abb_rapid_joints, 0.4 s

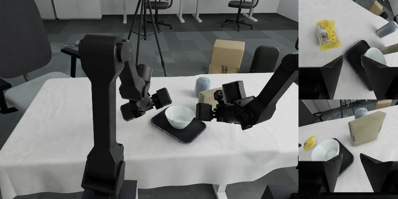R joints 27 106 31 38 6 20, 370 -83 87, 76 26 -60, 17 -96 -21, 45. L joints -12 102 40 14 4 -31, 391 154 88, 63 -21 -74, 15 -91 38, 45. Camera -318 136 612, 83 2 -56, 3 -100 1
T_ROB_R: MoveAbsJ [26.8,106.1,31.2,37.8,6.4,20.0], vmax, fine, tool0;
T_ROB_R: g_MoveTo 45.2;
T_ROB_L: MoveAbsJ [-11.9,102.3,40.2,13.7,3.9,-30.5], vmax, fine, tool0;
T_ROB_L: g_MoveTo 44.9;

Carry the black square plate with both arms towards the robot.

Stop;
